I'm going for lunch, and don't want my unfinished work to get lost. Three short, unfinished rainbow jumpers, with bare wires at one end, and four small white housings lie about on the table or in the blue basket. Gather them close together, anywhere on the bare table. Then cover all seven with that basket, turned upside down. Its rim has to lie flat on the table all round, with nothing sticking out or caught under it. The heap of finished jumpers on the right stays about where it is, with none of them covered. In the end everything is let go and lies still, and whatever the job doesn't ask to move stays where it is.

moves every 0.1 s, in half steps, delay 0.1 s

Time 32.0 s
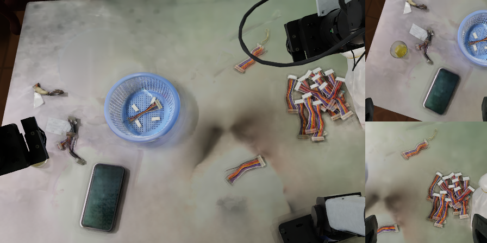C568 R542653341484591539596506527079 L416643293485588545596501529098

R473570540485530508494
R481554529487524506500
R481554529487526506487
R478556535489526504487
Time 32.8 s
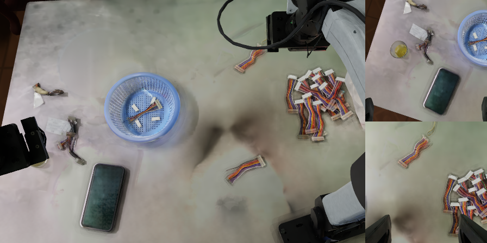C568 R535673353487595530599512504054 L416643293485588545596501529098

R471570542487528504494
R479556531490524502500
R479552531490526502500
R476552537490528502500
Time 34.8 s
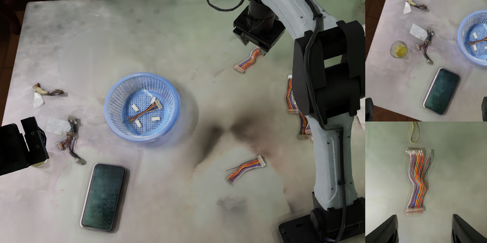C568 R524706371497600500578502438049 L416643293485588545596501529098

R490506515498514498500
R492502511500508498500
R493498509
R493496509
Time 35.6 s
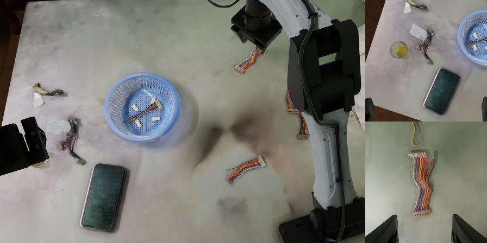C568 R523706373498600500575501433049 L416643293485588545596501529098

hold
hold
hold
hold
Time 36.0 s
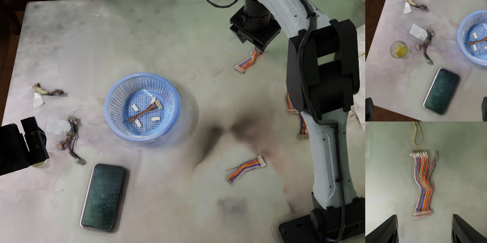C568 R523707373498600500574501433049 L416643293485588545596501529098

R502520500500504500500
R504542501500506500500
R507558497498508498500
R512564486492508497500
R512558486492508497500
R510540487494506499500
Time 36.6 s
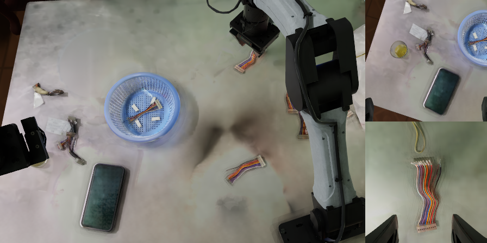C568 R523714374499600501572502431049 L416643293485588545596501529098

R510534489496504499500
R510532489
R510534489
R510534487
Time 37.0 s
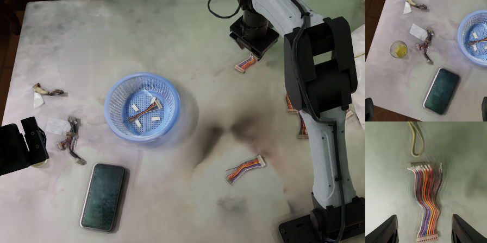C568 R523717374499600501571502430049 L416643293485588545596501529098

R512534486
R513534484494502499500
R513532484494502499500
R510526485
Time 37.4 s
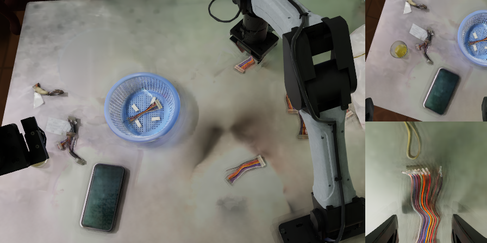C568 R523720373499600501571502430049 L416643293485588545596501529098

R510520485
R510518487
R510516489
R510516489
R510516489
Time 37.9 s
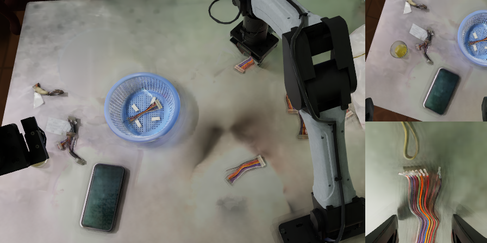C568 R523721373499600501571501430049 L416643293485588545596501529098

R507512491
R503506494
R503506496
R503506496
R503506496
R503506496
R503506496
R503506496
R503506496
R503506494
R503506496
R503512494
R503516492
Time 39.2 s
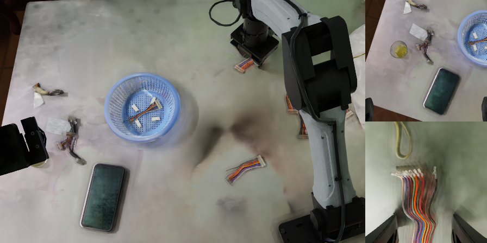C568 R524722372499600500571501430049 L416643293485588545596501529098

R504520490
R504518490
R504518490
R504518490
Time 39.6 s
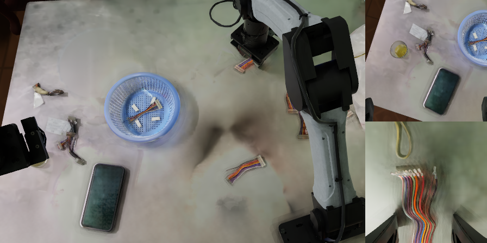C568 R524722372499600501571502430049 L416643293485588545596501529098

R504518490
R504518490
R504518490
R504518490
R504518490
R504520490
R504520490
R504520490
R504518490
R504518490
R503516494494500499495
R503514496496500499495
R500514498496500499495
R500514498496500499495
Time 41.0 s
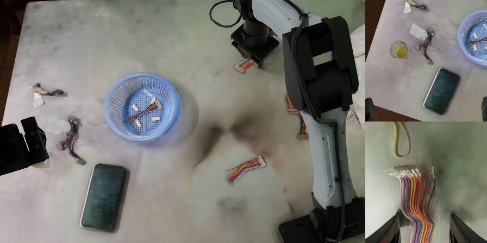C568 R524722372499600501571501430044 L416643293485588545596501529098

R500514498496500499495
R500514498496500499495
R500514498496500499495
R500514498496500499495
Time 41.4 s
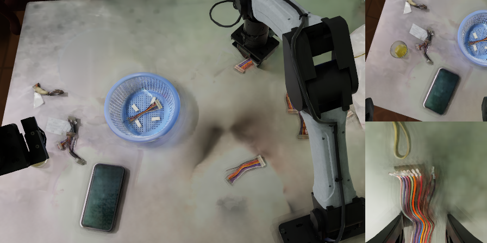C568 R524722372499600501571501430037 L416643293485588545596501529098

R500514498496500499495
R500514498496500499495
R500512498496500499495
R500514498496500499495
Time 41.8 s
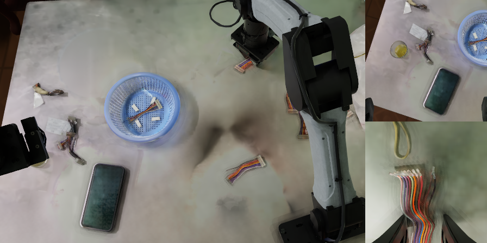C568 R524722372499600501571501430030 L416643293485588545596501529098

R500512498496500499495
R500512498496500499495
R501512496496500499495
R503512496498500500495
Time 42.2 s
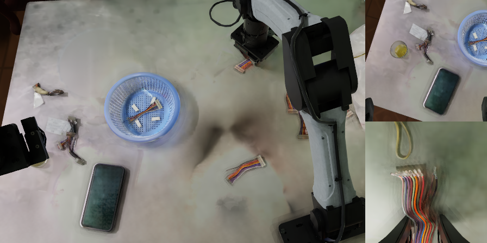C568 R524722372499600501571501430024 L416643293485588545596501529098

R503512496498500500495
R503512496496500499495
R503512496496500499495
R503512496498500500495
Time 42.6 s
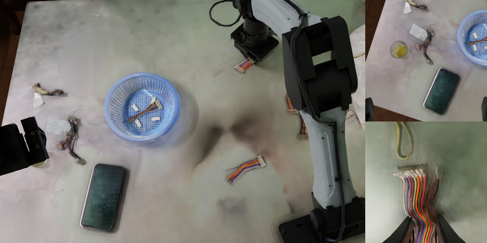C568 R524722372499600501571501430021 L416643293485588545596501529098

R503512496498500500508
R503512496
R503510494
R503488496
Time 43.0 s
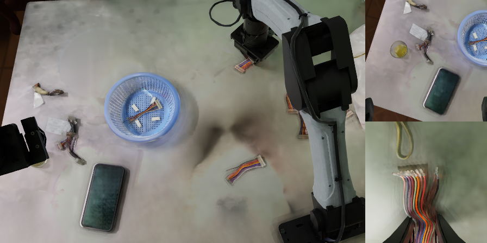C568 R524722372499600501571501430021 L416643293485588545596501529098

R502464498
R500430502
R499398508
R492402525512500504500
R491424531516500504500
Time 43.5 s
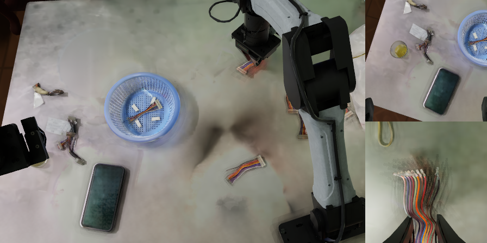C568 R524715370501600494571495430021 L416643293485588545596501529098

R495446519514500504500
R496456516512500504500
R496458514512500504500
R496458514512500504500
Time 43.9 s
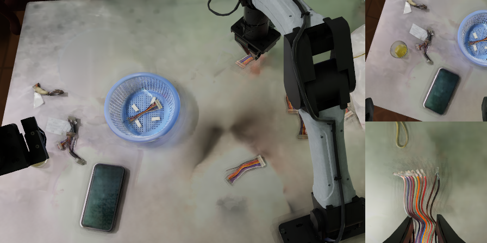C568 R524714371501600495571496430021 L416643293485588545596501529098

R496458514512500504500
R496460512510500504500
R498464510510500504500
R499468508508500503500
R499478504
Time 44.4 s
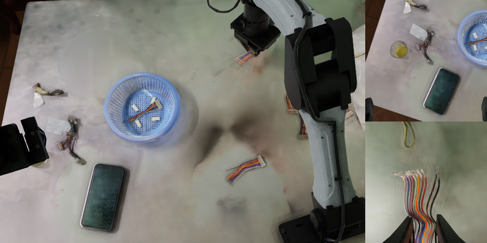C568 R523710372499600499571499430021 L416643293485588545596501529098

R500492502
hold
R500504498
R500504498
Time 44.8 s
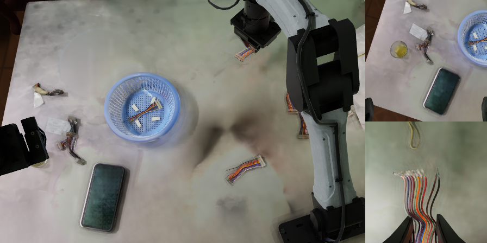C568 R523709373499600500571501430021 L416643293485588545596501529098

R500504498
R500504498
R502504498
R502504498
R502504498
hold
R500504498
R500504498
R479504477498502500490
R461506453
R454506442498506500490
R437498438
R433496435504506501490
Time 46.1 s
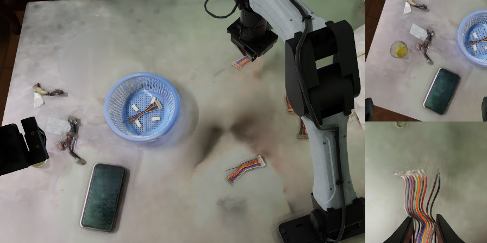C568 R519710366499600498570499429021 L416643293485588545596501529098

R434500431502508500490
R436502429500510500490
R436504429500512500490
R452504446500510500490
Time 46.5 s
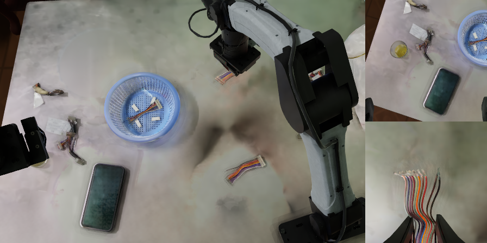C568 R509710355500600499569499428021 L416643293485588545596501529098

R455506449502512500490
R457510451502512500490
R468508461500510498490
R471514465500508498490
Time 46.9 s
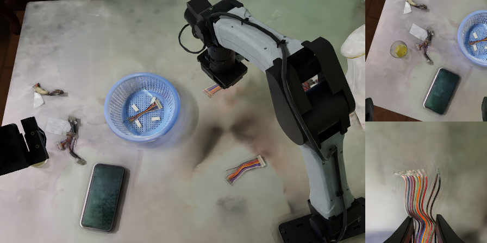C568 R502711348500600499566499425021 L416643293485588545596501529098

R476522470502510500490
R482520473500508498490
R484522475
R487522482
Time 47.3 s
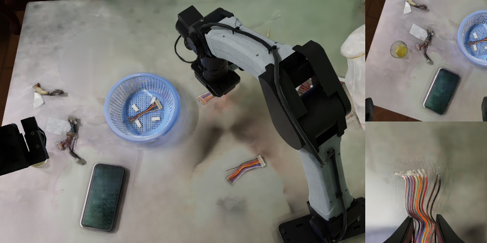C568 R500713346499600499564500423021 L416643293485588545596501529098

R491526482
R495528483
R494528485
R496530485
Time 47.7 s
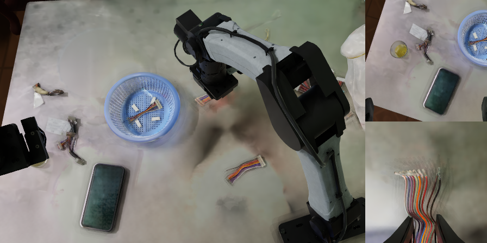C568 R499715345499600500563501422020 L416643293485588545596501529098

R497532483
R497536483
R497532483
R499528484497500495514
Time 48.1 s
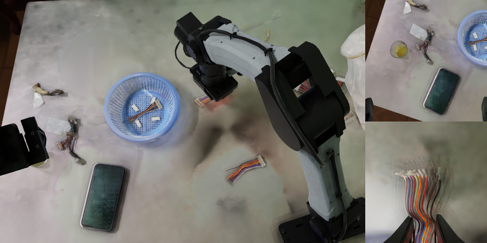C568 R498717345498600501563502422020 L416643293485588545596501529098

R499528482497500495514
R499526484497500495510
R499524484
R498522486
